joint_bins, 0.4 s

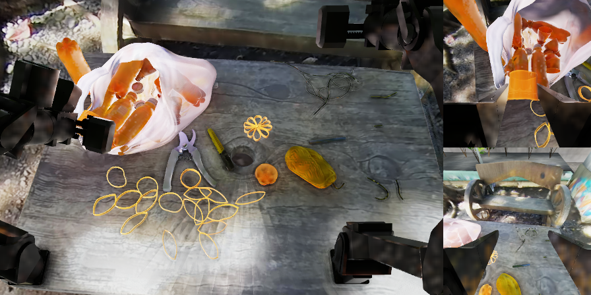R joints 0 69 74 -44 -1 0, 350 -307 294, 78 1 -62, 1 -100 -1, 86. L joints -21 60 39 -33 -3 -4, 261 215 113, 56 -17 -81, -28 -96 0, 43. Camera -137 -64 718, 50 0 -87, 0 -100 0

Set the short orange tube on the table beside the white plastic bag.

128 128 128 128 128 128 255 162 69 66 142 148 154 111
